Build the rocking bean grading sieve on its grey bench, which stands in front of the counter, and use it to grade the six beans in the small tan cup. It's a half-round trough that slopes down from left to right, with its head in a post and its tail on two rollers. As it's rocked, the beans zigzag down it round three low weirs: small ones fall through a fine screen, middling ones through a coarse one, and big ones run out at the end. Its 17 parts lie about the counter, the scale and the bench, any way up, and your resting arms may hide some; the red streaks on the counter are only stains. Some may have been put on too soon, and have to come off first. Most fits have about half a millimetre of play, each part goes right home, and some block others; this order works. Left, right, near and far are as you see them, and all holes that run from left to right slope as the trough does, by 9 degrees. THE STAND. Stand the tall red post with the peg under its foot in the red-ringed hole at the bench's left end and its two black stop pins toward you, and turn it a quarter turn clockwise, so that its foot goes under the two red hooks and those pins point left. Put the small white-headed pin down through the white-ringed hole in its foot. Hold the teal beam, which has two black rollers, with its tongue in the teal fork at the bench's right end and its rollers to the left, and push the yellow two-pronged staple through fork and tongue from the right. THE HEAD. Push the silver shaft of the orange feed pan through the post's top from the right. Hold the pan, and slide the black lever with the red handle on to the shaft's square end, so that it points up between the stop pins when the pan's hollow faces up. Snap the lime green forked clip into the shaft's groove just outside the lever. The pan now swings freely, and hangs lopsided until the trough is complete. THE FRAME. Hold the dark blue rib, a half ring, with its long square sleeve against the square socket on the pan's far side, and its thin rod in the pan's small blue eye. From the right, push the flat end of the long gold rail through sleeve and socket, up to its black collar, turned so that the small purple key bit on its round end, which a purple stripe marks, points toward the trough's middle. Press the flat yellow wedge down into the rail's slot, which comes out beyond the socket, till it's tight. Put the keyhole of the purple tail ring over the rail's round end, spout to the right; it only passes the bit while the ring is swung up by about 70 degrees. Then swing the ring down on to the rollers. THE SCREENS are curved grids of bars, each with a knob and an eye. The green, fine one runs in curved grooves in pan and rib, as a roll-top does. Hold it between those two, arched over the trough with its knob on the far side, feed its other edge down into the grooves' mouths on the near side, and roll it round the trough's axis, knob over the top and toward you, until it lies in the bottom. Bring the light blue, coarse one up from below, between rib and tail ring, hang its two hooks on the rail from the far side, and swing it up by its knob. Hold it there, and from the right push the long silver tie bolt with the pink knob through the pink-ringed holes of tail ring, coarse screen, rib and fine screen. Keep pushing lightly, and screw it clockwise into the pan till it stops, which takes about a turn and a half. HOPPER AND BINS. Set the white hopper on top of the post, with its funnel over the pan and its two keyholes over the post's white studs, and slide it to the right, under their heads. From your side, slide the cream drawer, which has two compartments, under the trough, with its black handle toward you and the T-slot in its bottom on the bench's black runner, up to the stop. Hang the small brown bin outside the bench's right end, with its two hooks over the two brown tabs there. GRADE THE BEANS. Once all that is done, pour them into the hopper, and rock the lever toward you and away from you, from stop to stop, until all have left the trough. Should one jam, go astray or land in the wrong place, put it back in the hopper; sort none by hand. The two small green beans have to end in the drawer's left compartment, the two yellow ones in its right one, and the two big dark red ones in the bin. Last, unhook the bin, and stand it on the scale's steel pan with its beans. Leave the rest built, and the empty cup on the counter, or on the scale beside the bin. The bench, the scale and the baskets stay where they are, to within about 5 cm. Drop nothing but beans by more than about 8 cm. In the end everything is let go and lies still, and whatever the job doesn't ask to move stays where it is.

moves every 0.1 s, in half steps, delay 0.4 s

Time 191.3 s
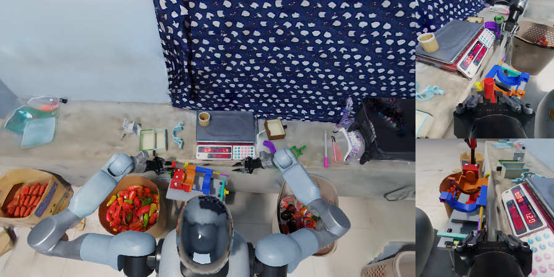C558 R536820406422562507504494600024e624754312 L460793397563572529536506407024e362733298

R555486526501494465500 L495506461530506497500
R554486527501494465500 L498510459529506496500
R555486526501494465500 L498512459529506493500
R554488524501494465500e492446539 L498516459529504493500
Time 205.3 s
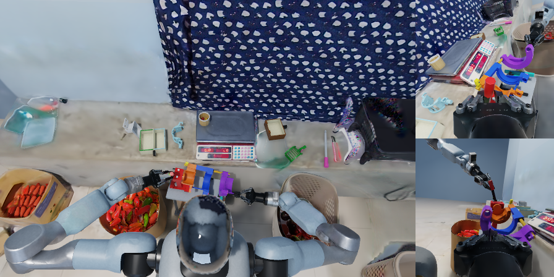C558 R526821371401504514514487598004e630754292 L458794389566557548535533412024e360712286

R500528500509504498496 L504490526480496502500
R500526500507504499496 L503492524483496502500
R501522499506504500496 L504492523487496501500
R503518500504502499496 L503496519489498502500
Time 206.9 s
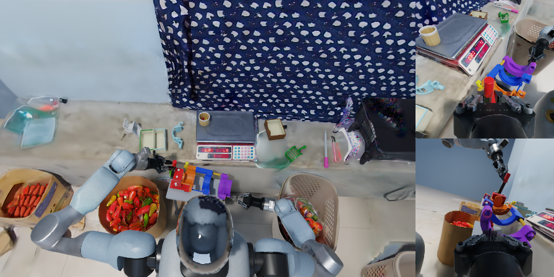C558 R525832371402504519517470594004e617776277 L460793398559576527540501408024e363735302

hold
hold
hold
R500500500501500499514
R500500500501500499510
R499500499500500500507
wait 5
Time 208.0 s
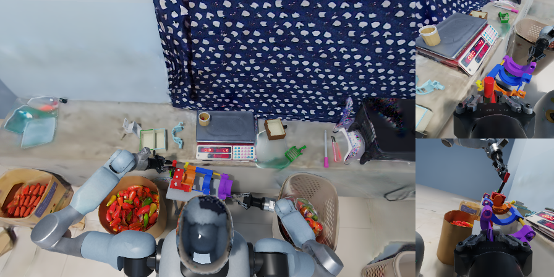C558 R525832371402504519517470594013e617776276 L460793398559576527540501409024e363735302

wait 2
R529496493
R557492486
R554496494500502500500e487512471
R545478505494506508510e489510475
R545456511488508514510
R550458511488508511507 Le497484503
R545454514488508514500e502496482 Le497482503
R539448516483510518500e495502480
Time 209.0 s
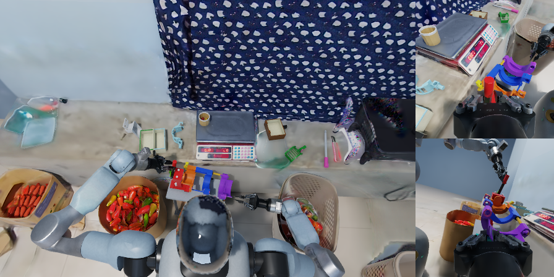C558 R534830369402503519518471594014e617776272 L460793398559576527540501409024e363735302

R537446520485512519500
R544452519483510520500
R551458524479512524500
R537478518486510515500
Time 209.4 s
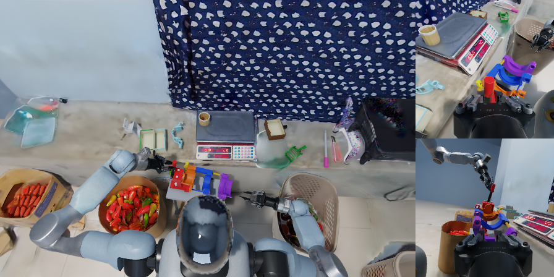C558 R543821372403495525526483595022e618774270 L460793398559576526540500408024e363733302

R536486516485508513500
R550478525478512523500 Le498484504
R561482529477516526500 L498496489516504497500e489462470
R559488527477516526500 L496496477530506495500
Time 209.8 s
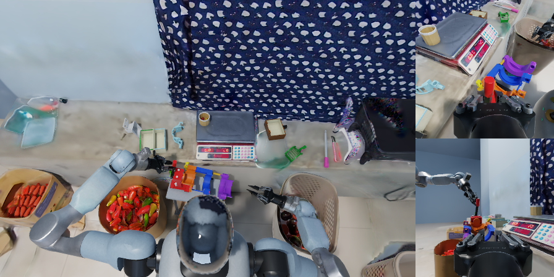C558 R551811377407484534535500594022e618773267 L460793398559576526540500408024e363733302

R559492527475514526500 L494508460533506495500
R559494527476514527500 L498512456533508495500
R559496527476514527500 L498514453533508495500
R557498527476514527500 L497516455532508493500
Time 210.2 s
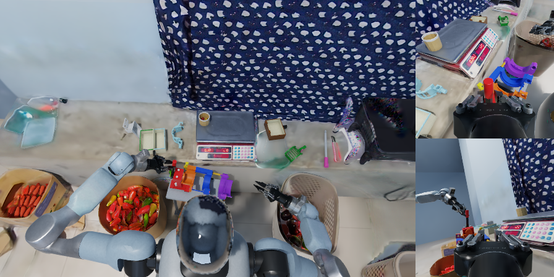C558 R561806382414475545541520589022e619773266 L459791398561572533539508408024e362728299

R561500529476516524500 L497520455529508493500
R559502527475516526500 L495524456529506493500
R559502527476516527500 L494526457532506493500
R557502527477514526500 L494530457529506493500
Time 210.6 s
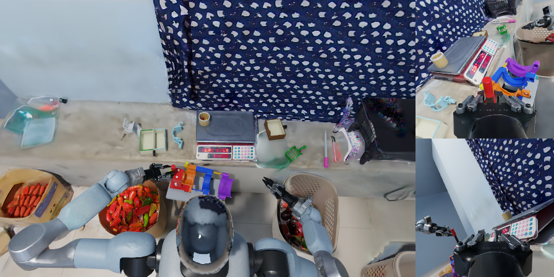C558 R573804388425469558543544579022e618773265 L458791393566558548535533412024e360716287

R558504529477514526500 L492532461529506493500
R559506527476516527500 L491532465532506493500
R558510526476516527500 L493528477514504495500
R554510524477514526500 L495522486
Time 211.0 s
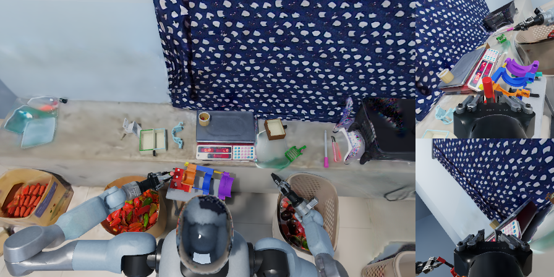C558 R585804394439467572540566564022e618773263 L457792387571540558533554422024e360710284

R557512527477514526500 L497506497
R557514527476514527500e489510491 L497504497
R555516529476514527500e488512492 L497504497
R557514527479514527500 L497504497
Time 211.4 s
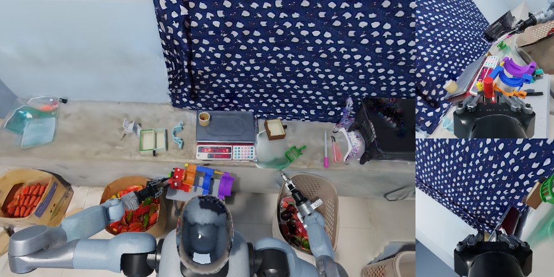C558 R598806400454471584531583546022e617772261 L457795382575527560532565431024e360712286

R557516527479514527500 L499504499
R558518529477516526500
R556518530477516526500
R554516527479514527500e514488509
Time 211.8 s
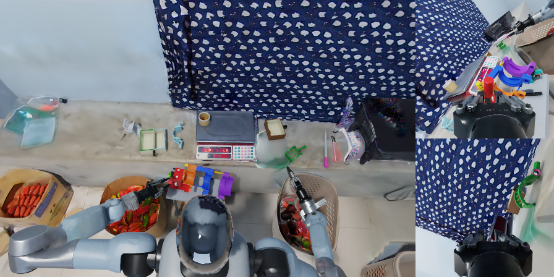C558 R610810406468480592517595527022e616773260 L457796382575527560532565431024e360712286

R550516525482512524500e518484514
R540514523482508519500
R533514519485508516500
R521504511494506508500
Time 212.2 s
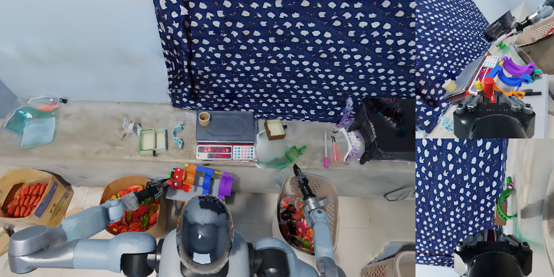C558 R622815412482491598500600509022e616773260 L456796382575528560532564431024e360712286

R519502510495504507500
R522506510492506509500e514486509
R522502510494506508500e514486509
R511506509494502505500
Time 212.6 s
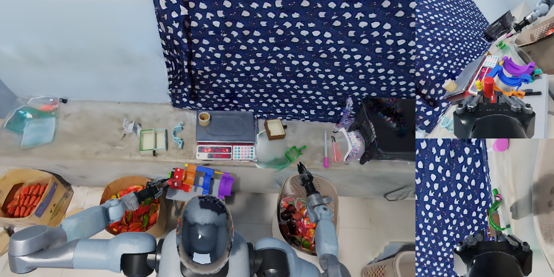C558 R630819416489501599487599497022e619771262 L456796382575528560532564431024e360712286

R509506508494502505500
R515504508494504505500
R515502508497504505500
R514500509497504505500
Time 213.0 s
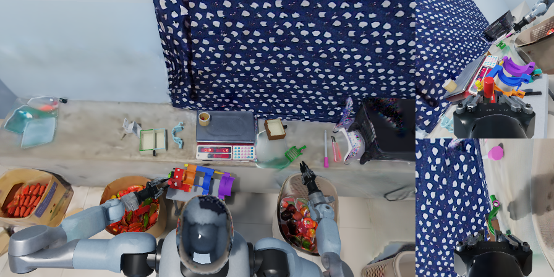C558 R634820417492505600481598493022e620769263 L456796382575528560532564431024e360712286

R510500505
R505496503e494508500
R504494502e494508500
hold
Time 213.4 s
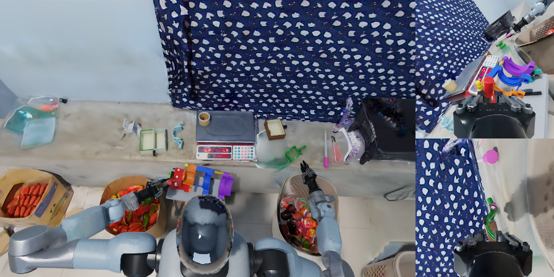C558 R636821419493509599477597489022e621769264 L456796382575528560532564431024e360712286

hold
hold
hold
R496502522
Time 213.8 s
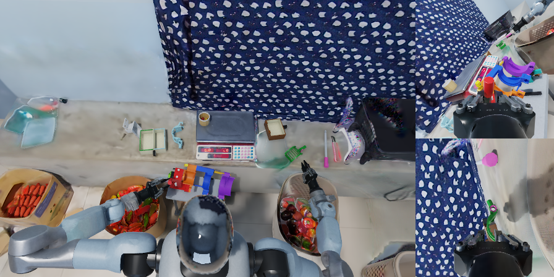C558 R637821419494510599476596489022e620770265 L456796382575528560532564431024e360712286

R494504541499500499500
R495502539
R498502531
R499506525
R499506523
R502504514e488514514
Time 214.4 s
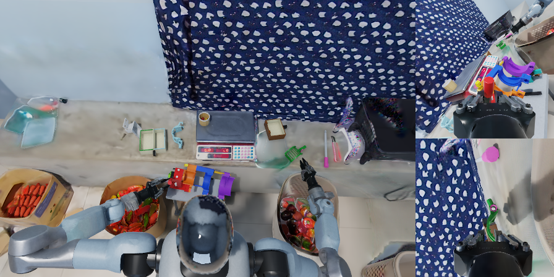C558 R636821424494510599476596489022e619772268 L456796382575528560532564431024e360712286

R501504513e489514512
R504500513
R503498516
R499504514
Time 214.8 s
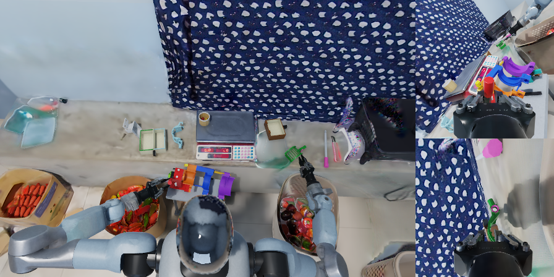C558 R635822429494511599477597488022e618774273 L456796382575528560532564431024e360712286

R498506513
R500504508
R500502503
R500502500499498499477
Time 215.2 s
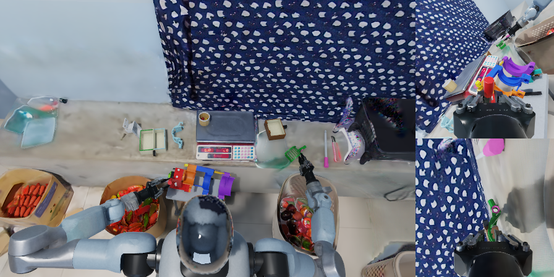C558 R635822431494510599477597489022e617776274 L456796382575528560532564431024e360712286

R500502500499498499477
R503502500500500500487
R503502500500500500491
R501502501500500500491
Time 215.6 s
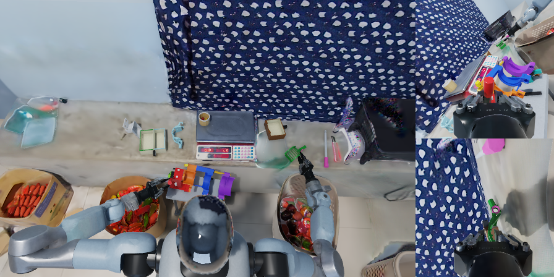C558 R635822433494510599477597489018e616776276 L456796382575528560532564431024e360712286

R500502500500500500491
hold
hold
hold
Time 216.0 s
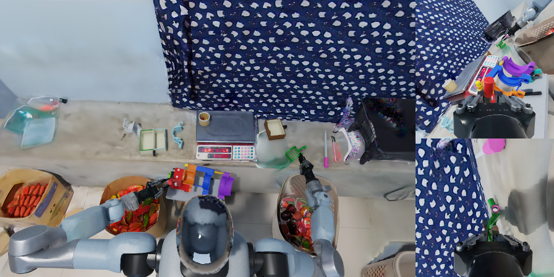C558 R635822433494510599477597488009e616776276 L456796382575528560532564431024e360712286

hold
R492462509499504499491
R486422518499506499491
R479388524501506499491
R476382527504506499491e492508485
R472386525504504499491e481522493
R479386524504506499491
R483384526503508497491
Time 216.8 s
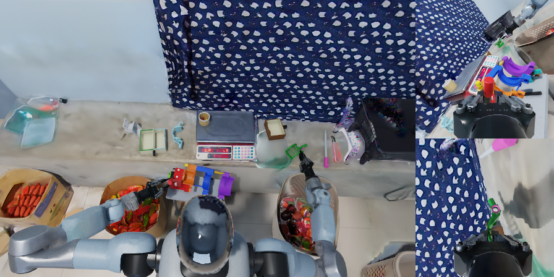C558 R634812435499513599477596487009e617775273 L456796382575528560532564431024e360712286

R477384526504506499491e486516518
R477380526504506499491e479524527
R482380524504508499491
R482378524506506497491
